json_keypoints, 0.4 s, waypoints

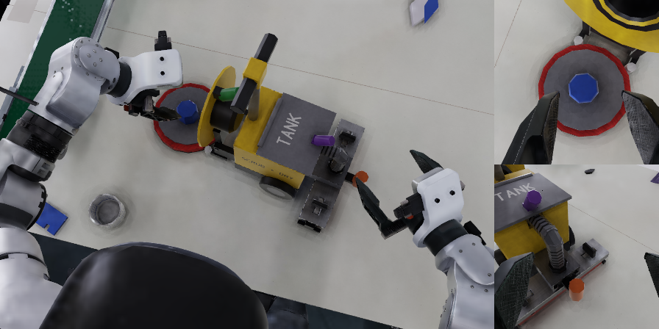R 293 -183 153, 72 60 -35, 65 -76 1, 82. L 345 141 103, 23 -52 -83, -94 -33 -6, 48. Camera 83 -36 761, 27 7 -96, 24 -97 0
{"right": {"points": [207.4, -255.2, 195.7, 260.3, -144.0, 152.8, 326.4, -221.9, 153.9]}, "left": {"points": [317.8, 203.2, 201.6, 313.3, 130.1, 100.7, 377.1, 152.2, 104.4]}}

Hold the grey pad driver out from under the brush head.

{"left": {"points": [329.2, 212.7, 188.3, 316.1, 145.1, 84.3, 380.2, 168.3, 83.5]}}
